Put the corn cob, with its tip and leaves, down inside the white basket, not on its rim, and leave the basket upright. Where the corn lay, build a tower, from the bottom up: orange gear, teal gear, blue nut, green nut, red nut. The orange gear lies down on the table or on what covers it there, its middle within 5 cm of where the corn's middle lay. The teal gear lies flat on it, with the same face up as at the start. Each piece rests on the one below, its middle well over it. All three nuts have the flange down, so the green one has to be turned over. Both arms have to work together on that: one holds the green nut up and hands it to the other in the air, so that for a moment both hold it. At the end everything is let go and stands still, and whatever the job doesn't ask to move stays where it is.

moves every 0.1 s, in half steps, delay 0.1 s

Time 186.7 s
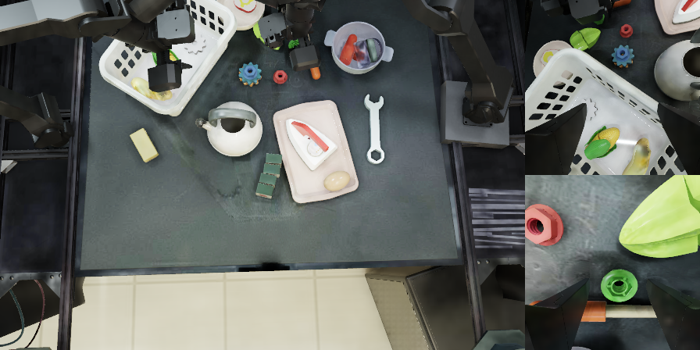C578 R517736378501600500477500597047 L462696355546587519509517402066

R500502500500500500460
R500500498500500500471
R502500498500500498471
R502502500500500498471
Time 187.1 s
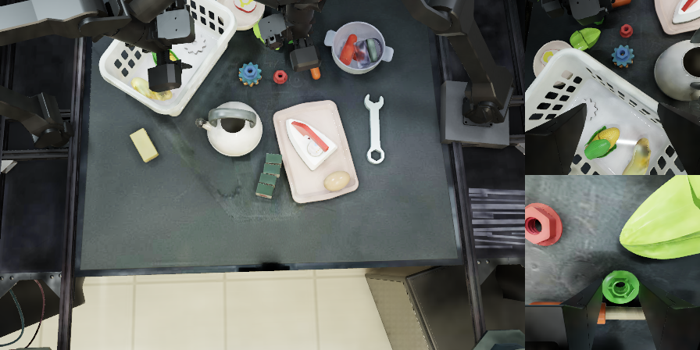C578 R517736378500600500477500597029 L462696355546587519509517402066

hold
hold
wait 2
R498478498500498504490 L506486494497494486481
R496456498502498506490 L515472489492488473481
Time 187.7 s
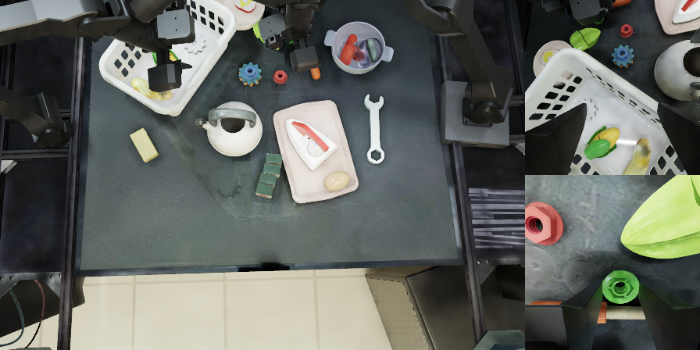C578 R517736377501600500476500597029 L462696355546586520510517402060

R489424487506492521490 L525452484484480453494
R482406474509486535490 L534438477477478438508
R479404460514478549490 L538428473471480430500
R480408452516474555490 L540424473468484427500
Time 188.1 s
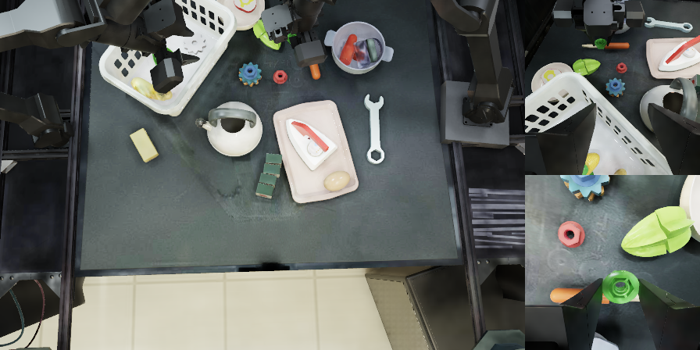C578 R514718373479598505469488594029 L468684351574565518528495404048

R485420441517470562490 L536424471463492431500
R489430435519470566490 L534424471463498433500
R489444437521470566490 L528442478472502450500
R487452441521470564490 L519460483479504464500
